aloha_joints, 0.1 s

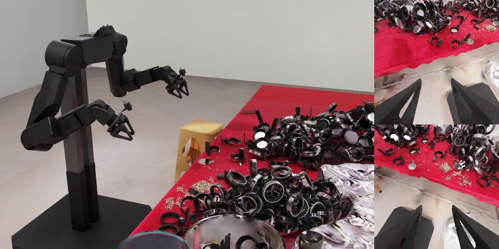R joints 9 24 -10 -128 -35 11 71, 449 -251 209, 69 27 -67, 36 -93 0, 60. L joints -18 -34 27 119 47 -17 -63, 435 372 212, 73 -18 -66, -25 -97 -1, 60. Torso joints 60. Base. Camera 1237 -1650 835, -34 88 -34, 93 36 0
[-0.322, -0.592, 0.471, 2.082, 0.816, -0.300, -1.095, 0.60, 0.162, 0.421, -0.167, -2.226, -0.610, 0.196, 1.244, 0.60, 0.060, 0.000, 0.000, 0.000]

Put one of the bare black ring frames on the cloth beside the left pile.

[-0.322, -0.592, 0.471, 2.082, 0.816, -0.300, -1.095, 0.59, 0.162, 0.421, -0.167, -2.226, -0.610, 0.196, 1.244, 0.60, 0.060, 0.010, 0.003, 0.000]
